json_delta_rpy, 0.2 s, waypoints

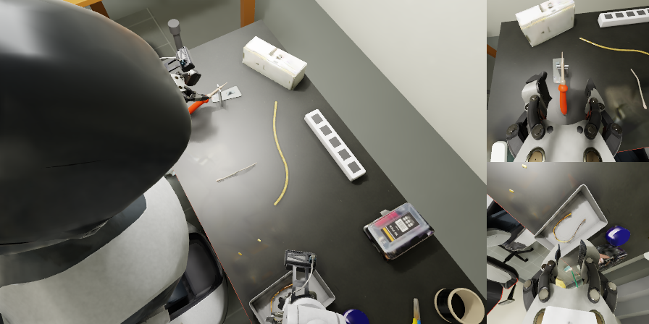R 268 -281 144, 15 14 -98, 79 -61 4, 36. L 348 400 141, 85 -12 -52, -14 -99 0, 66. Camera 161 -199 970, 19 34 -92, 87 -50 0

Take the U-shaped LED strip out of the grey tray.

{"right": {"position": {"x": -28.6, "y": 5.3, "z": -22.4}, "rotation": {"roll": -3.6, "pitch": 4.8, "yaw": 5.0}, "grip": 0.23}, "left": {"position": {"x": -15.7, "y": 8.2, "z": -21.9}, "rotation": {"roll": -0.1, "pitch": 0.1, "yaw": 1.1}, "grip": 0.50}}
